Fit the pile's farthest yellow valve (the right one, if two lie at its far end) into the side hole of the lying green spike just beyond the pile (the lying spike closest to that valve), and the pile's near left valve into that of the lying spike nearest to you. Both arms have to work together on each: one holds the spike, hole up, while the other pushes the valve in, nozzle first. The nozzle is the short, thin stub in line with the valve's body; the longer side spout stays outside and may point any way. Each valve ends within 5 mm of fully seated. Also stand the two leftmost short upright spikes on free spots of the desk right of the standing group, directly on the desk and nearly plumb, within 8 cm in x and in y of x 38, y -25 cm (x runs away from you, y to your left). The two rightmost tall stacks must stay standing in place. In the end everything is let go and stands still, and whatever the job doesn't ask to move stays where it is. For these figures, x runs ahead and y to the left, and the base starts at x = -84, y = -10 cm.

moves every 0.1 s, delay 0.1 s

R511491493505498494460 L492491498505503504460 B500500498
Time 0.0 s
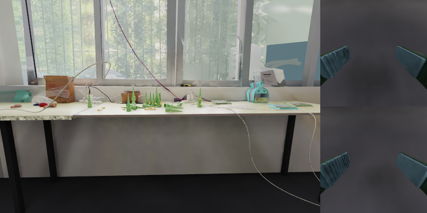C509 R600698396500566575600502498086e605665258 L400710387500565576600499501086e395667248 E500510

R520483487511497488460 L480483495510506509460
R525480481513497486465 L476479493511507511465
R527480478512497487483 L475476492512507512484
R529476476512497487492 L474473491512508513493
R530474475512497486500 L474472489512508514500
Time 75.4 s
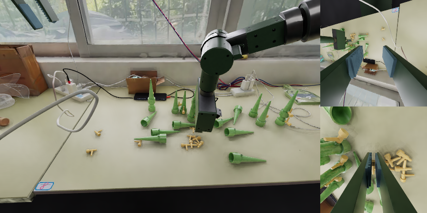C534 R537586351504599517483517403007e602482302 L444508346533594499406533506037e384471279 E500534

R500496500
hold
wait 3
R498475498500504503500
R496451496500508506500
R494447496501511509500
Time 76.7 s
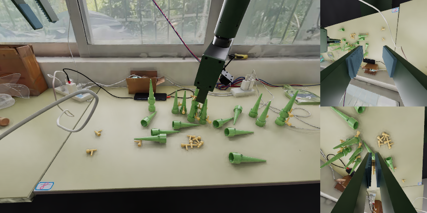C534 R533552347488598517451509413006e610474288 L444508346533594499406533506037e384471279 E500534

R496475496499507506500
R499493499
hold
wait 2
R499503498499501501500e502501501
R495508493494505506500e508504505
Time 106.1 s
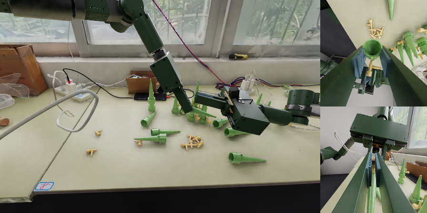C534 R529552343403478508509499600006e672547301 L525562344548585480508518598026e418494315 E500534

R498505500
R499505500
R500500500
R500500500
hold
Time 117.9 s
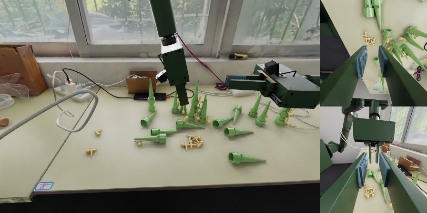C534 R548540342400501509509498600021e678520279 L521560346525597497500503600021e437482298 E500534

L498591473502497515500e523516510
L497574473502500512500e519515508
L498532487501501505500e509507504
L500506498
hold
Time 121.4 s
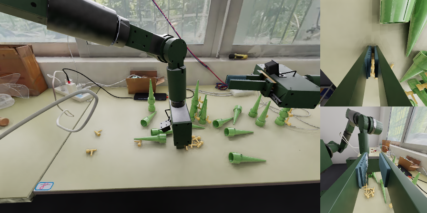C534 R548540342400501509509498600021e678520279 L520593336509600500498500600005e441489304 E500534

L500469500500498499500
L500452500500497499500
L501445499499491496500
L501447498499485493500
L500447498498483492500
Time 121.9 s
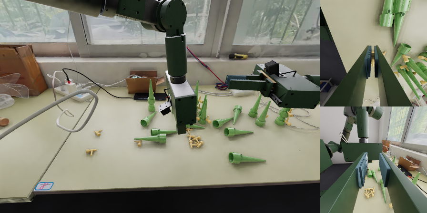C534 R548540342400501509509498600021e678520279 L520571335515599500484502599005e436483299 E500534

L500446498498483492500
L501447498497484492500
L501447497497484492500
L500469498498491496500
L500491500
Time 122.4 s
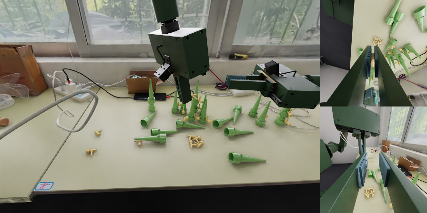C534 R548540342400501509509498600021e678520279 L520547334527596501460510591005e429476292 E500534

hold
hold
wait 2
L502501498499499498500e497500501
L509502493495497494500e493503506
L517504488490494490500e487507513
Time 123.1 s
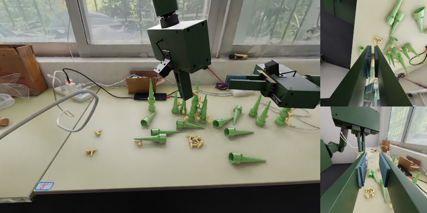C534 R548540342400501509509498600021e678520279 L522546333530595499458515589005e426477293 E500534

L524504482485490485500e481511520
L529500477479486481500e474514525
L530493475474483479500e469519529
L529485476469480478500e465525532
L525477479463477479500e462530533
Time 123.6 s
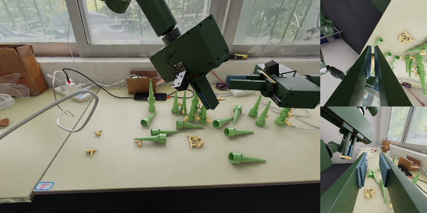C534 R548540342400501509509498600021e678520279 L537544321564573476450563559005e413485305 E500534

L519472486458475480500e460535533
L511469495455473483500e458539531
L501470505452473486500e457543528
L493474513451475488500e457546524
L485483521450476491500e458547520
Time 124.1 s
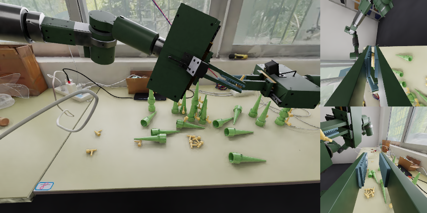C534 R548540342400501509509498600021e678520279 L542529319593526473465587466005e392504320 E500534

L479493524450477494500e459547515
L475503524453479496500e462546510
L473511522457482498500e465543506
L473517519460485499500e469539503
L475520515466487500500e474534500
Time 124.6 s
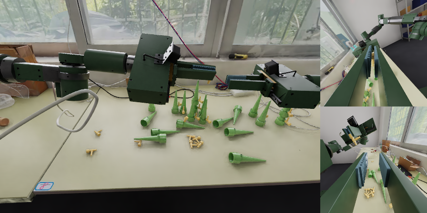C534 R548540342400501509509498600021e678520279 L530531330600507497495530405005e374525326 E500534

L478520510473490501500e479527498
L484516506482493501500e485518498
L491510503489496501500e492511499
L496504501496499500500e497505499
hold
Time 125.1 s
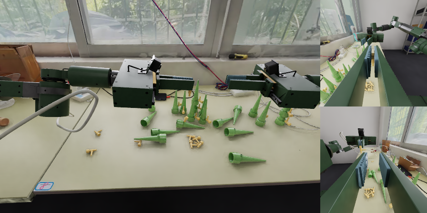C534 R548540342400501509509498600021e678520279 L523537333599509505505500400005e367535326 E500534

hold
hold
hold
R500501500500500500521
R500501500500500500521
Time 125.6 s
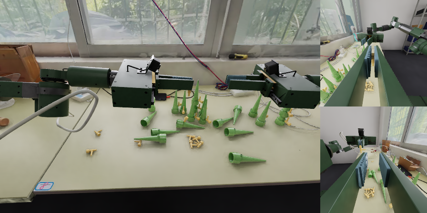C534 R548540342400501509509498600035e678520279 L523537333599509505505500400005e367535326 E500534

R500500500500500500508
hold
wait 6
R497501497500499499500e498498502
R489505490499495496500e492491506
R480512481498491491500e484481511
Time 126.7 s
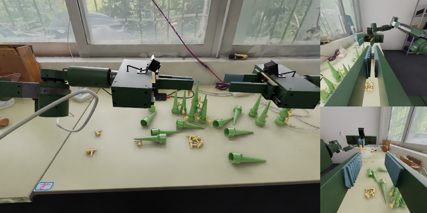C534 R546541341400503506506499600042e675516280 L523537333599509505505500400005e367535326 E500534

R473518473498488485500e476471514
R470525466498486480500e467463515
R472533462498485475500e459456514
R479541462498485471500e450452511
R488545466499487467500e443449506
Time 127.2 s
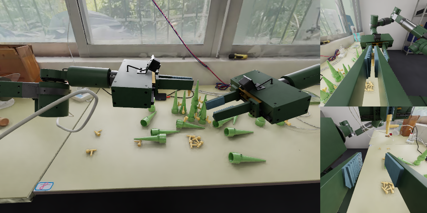C534 R532557323411540481482508598042e658499286 L523537333599509505505500400005e367536326 E500534

R499548472501491463500e437448498
R511546480503494460500e433450491
R521542490505497459500e431455485
R529535500508501461500e430461480
R534525507510503463500e433467475
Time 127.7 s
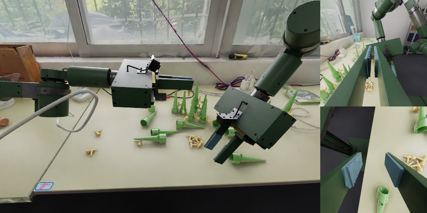C534 R540579315460589478485517597042e625476282 L523537333599509505505500400005e367536325 E500535

R535515512511505466500e438475474
R532507515512506470500e445482475
R528501514511505476500e455487477
R521498511509504483500e467492482
R512498507506503490500e481496489
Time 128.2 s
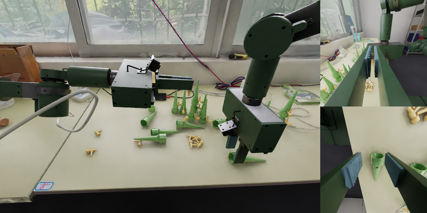C534 R556583321507600498500502600042e600466272 L523537333599509505505500400005e367536326 E500535

R504499503502501496500e492499495
hold
hold
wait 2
R501506500
R501512500
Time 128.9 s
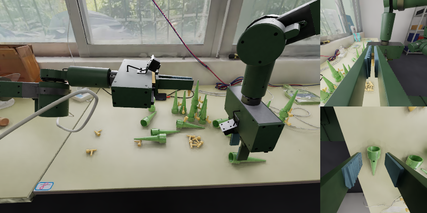C534 R557583322510599500501500600042e596465270 L523537333599509505505500400005e367536326 E500535

R501513500
R500514500
R500515500e489501501
R500514499e488501500
R500511500
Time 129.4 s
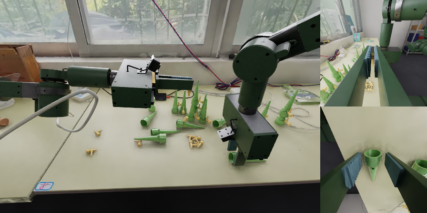C534 R557590322510599500501500600042e593466272 L523537333599509505505500400005e367536326 E500535

R500508500
R500506500
R500503500500501500460
R500501500500501500460
R500501500500500500472
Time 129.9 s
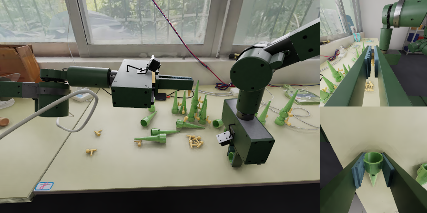C534 R557592322511599500501500600027e591466273 L523537333599509505505500400005e367536326 E500535

R500501500500500500474
R500500500500500500474
R500500500500500500474
R500494500
R500489500
R497477501500497501490
R495468502500493501490e512495487
R496480502500496501490e506497491
